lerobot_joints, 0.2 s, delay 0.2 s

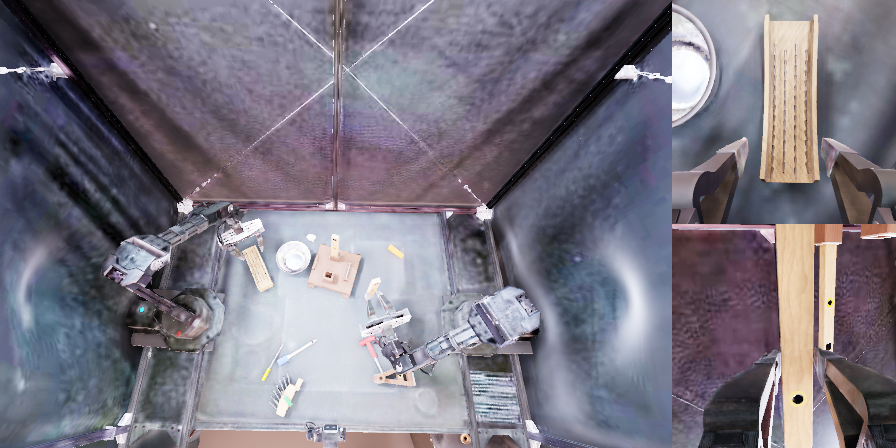R joints 27 10 39 -77 86 -38, 62 -120 158, 92 32 -22, -33 95 1, 22. L joints 66 3 33 -19 66 -44, 220 287 68, -28 -18 -94, -47 88 -3, 60. Camera -165 3 1142, 42 -1 -91, 1 -100 1
{"right_j1.pos": 27.3, "right_j2.pos": 10.4, "right_j3.pos": 39.0, "right_j4.pos": -76.7, "right_j5.pos": 85.6, "right_j6.pos": -38.3, "right_grip.pos": 34, "left_j1.pos": 66.3, "left_j2.pos": 2.5, "left_j3.pos": 32.6, "left_j4.pos": -19.0, "left_j5.pos": 65.9, "left_j6.pos": -44.4, "left_grip.pos": 95}

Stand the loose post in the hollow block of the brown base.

{"right_j1.pos": 27.3, "right_j2.pos": 10.4, "right_j3.pos": 39.0, "right_j4.pos": -76.7, "right_j5.pos": 85.6, "right_j6.pos": -38.3, "right_grip.pos": 14, "left_j1.pos": 64.8, "left_j2.pos": 3.9, "left_j3.pos": 35.0, "left_j4.pos": -19.6, "left_j5.pos": 62.7, "left_j6.pos": -44.0, "left_grip.pos": 97}
